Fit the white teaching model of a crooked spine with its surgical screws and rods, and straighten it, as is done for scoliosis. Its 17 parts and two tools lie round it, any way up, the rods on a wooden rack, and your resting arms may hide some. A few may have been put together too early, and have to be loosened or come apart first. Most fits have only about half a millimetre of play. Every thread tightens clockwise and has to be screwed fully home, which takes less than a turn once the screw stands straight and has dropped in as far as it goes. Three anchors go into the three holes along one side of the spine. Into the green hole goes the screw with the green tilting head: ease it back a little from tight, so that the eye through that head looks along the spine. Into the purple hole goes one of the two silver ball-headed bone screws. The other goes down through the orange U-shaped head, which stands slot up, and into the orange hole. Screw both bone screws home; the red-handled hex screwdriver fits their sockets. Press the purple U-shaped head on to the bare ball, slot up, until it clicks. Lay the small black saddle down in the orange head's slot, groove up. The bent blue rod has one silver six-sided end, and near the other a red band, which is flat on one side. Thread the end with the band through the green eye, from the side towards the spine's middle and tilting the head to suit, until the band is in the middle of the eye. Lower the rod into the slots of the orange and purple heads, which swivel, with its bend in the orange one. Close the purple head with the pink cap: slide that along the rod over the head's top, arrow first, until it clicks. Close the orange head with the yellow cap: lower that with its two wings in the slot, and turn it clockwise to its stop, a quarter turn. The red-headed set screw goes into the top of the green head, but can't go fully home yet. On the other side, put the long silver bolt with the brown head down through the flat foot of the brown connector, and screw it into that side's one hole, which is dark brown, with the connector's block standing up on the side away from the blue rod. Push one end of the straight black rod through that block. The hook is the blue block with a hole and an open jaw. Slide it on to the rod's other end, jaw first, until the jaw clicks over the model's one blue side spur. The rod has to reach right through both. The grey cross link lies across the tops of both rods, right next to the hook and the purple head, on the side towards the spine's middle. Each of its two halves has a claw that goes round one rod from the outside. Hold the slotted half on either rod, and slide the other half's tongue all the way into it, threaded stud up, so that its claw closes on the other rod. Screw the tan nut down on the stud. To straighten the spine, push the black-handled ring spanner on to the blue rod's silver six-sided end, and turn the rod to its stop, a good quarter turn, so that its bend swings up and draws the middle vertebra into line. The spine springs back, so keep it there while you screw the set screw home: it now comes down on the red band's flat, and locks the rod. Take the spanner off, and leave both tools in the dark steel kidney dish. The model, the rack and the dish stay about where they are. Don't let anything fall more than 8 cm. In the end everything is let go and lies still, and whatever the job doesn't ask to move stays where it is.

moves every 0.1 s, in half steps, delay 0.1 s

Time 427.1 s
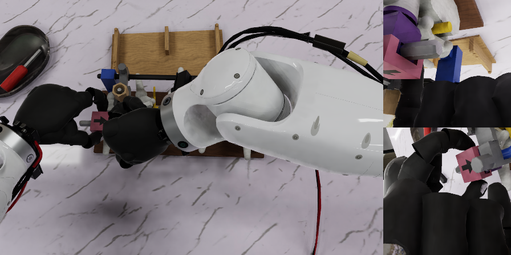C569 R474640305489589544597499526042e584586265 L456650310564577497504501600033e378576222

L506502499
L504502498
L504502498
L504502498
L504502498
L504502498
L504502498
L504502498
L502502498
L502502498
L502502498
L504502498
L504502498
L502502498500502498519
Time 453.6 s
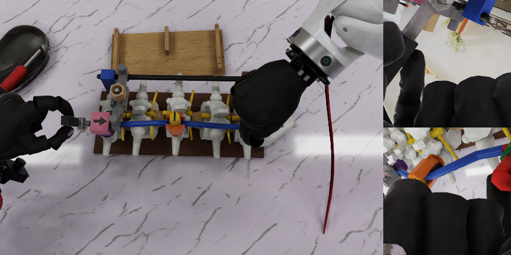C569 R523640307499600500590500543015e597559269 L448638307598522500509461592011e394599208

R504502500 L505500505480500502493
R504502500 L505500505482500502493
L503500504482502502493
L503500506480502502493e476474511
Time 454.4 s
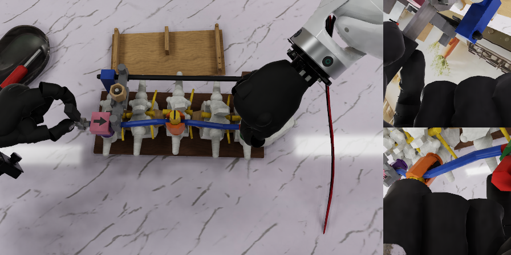C569 R523640307499600500590501543015e597559269 L449637309597524495510479597011e388593209

L499504490516500498493
L499504492518500498493
L499504494518498498493
L499504492518498498493
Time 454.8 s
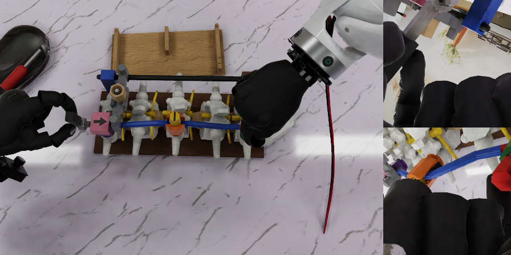C569 R523640307499600500590501543015e597559269 L450638307597524498510467594011e391596208

L499504492516500498493
L498504496508500499493
Le497498506
Le495496505
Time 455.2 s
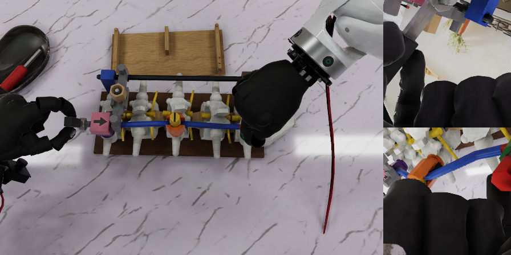C569 R523640307499600500590501543015e597559269 L449638306597523501509459591011e393598208

hold
hold
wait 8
L502502502488500501493
L501500508478500501493
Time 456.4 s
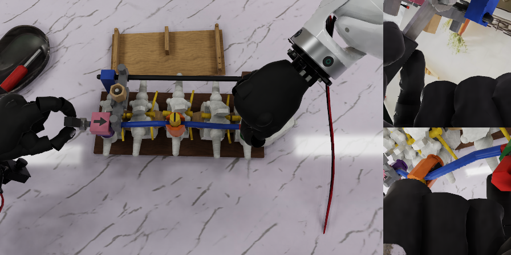C569 R523640307499600500590501543015e597559269 L449638306597522500509460591011e392597209

L503500508473502503493
L503500508473500503493
L503500508473500503493
L503502508473500503493
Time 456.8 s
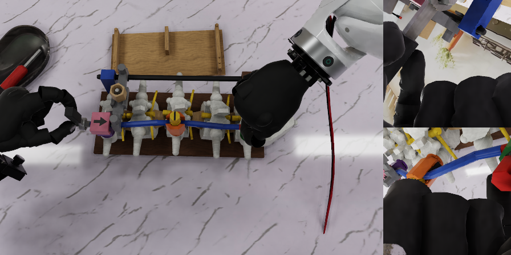C569 R523640307499600500590501543015e597559269 L449637309597523496509478597011e388593209

L503502510473502503493
L503502510471502503493
L503502510471502503493
L503504508473500503493
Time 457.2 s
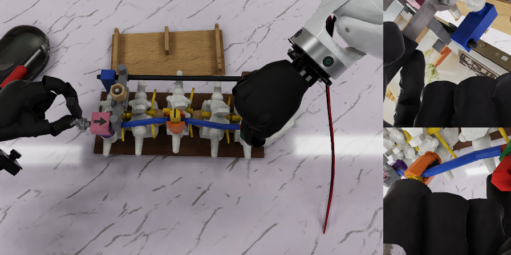C569 R523640307499600500590501543015e597559269 L450637311597522491509498600011e385589211

L503502504482500502493
L504502502490502501493
L505502495506502501493
L503500488520500498493
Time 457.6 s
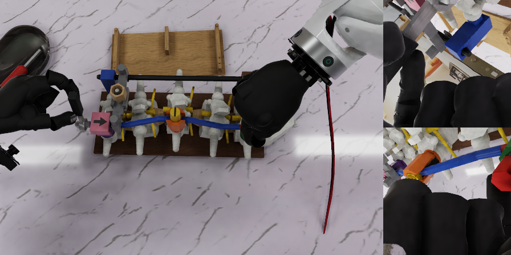C569 R523640307499600500590501543015e597559269 L450637312597523488511506599011e384587213

L502502486525498497493
L502502486527498497493
L501502488527498497493
L501504488525498497493
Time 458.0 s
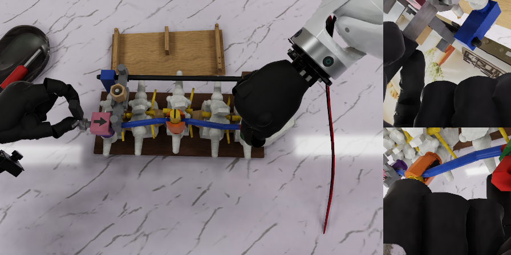C569 R523640307499600500590501543015e597559269 L450637310597524493510488599011e386590211

L499504488525500497493
L499504488523500497493
L499504490521498496493
L499504492518498498493
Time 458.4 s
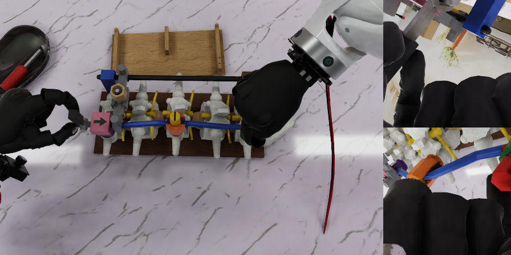C569 R523640307499600500590501543015e597559269 L450638307597524498510468594011e390595209

L499506492516500498493
L499506492514500498493
L500504496508500499493
L500504498e498498504
